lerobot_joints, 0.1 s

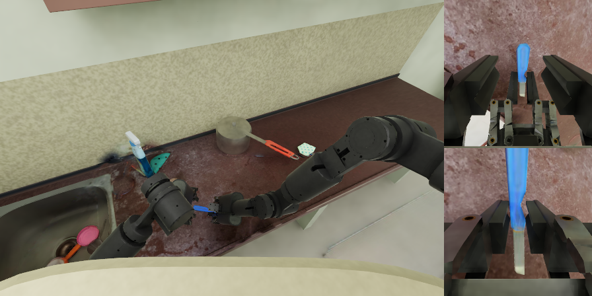R joints -15 111 102 65 -2 -18 -72, 486 39 94, 37 40 -84, 93 -13 35, 16. L joints -95 -111 147 -102 21 106 -131, 462 102 168, 33 -10 -94, 93 -13 34, 42. Torso joints 266. Base. Camera 119 2 855, 67 0 -74, 0 -100 0
{"right_j1.pos": -15.0, "right_j2.pos": 111.2, "right_j3.pos": 102.3, "right_j4.pos": 65.0, "right_j5.pos": -2.2, "right_j6.pos": -18.0, "right_j7.pos": -71.5, "right_grip.pos": 21, "left_j1.pos": -95.0, "left_j2.pos": -111.3, "left_j3.pos": 146.6, "left_j4.pos": -102.5, "left_j5.pos": 21.0, "left_j6.pos": 106.2, "left_j7.pos": -130.5, "left_grip.pos": 54, "t1.pos": 265.9, "forward.pos": 0.0, "left.pos": 0.0, "turn_left.pos": 0.0}

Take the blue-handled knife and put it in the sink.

{"right_j1.pos": -15.0, "right_j2.pos": 111.2, "right_j3.pos": 102.3, "right_j4.pos": 65.0, "right_j5.pos": -2.2, "right_j6.pos": -18.0, "right_j7.pos": -71.5, "right_grip.pos": 13, "left_j1.pos": -95.3, "left_j2.pos": -111.0, "left_j3.pos": 146.8, "left_j4.pos": -102.5, "left_j5.pos": 20.7, "left_j6.pos": 106.2, "left_j7.pos": -130.8, "left_grip.pos": 57, "t1.pos": 265.9, "forward.pos": 0.0, "left.pos": 0.0, "turn_left.pos": 0.0}
